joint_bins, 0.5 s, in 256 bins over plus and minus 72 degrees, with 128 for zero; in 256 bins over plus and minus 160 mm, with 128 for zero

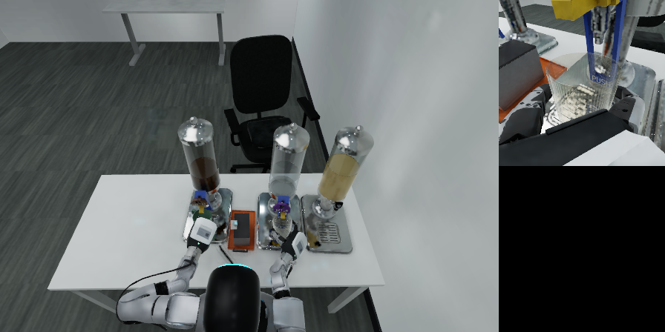R joints 1 -5 11 2 -15 23 -36, 392 -168 93, 81 48 -33, 51 -86 1, 81, tips 12 87 174, 11 189 178, -1 112 104, -22 117 102, -41 127 102. L joints -7 69 -54 -41 70 50 -11, 323 143 151, 38 -6 -92, 87 -32 38, 90, tips 13 84 167, 17 196 177, 17 112 102, 38 117 97, 57 126 94. Camera -128 -36 1108, 65 2 -76, 4 -100 0

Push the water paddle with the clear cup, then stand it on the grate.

128 128 128 126 128 129 129 95 128 128 128 128 128 128 128 128 128 128 128 128 128 128 128 128 128 128 128 128 128 128 255 128 128 128 128 128 128 128 128 128 128 128 128 128 128 128
